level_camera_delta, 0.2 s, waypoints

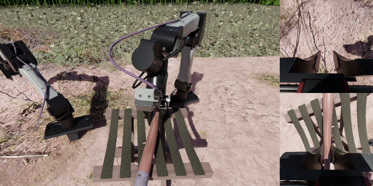R 45 336 299, -8 81 -58, -97 7 23, 26. L -854 484 847, -58 67 45, 61 -1 79, 45. Camera 623, 0 59 81, 100 0 0

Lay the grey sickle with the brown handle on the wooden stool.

R486492481492502508474 L500500500500500500499
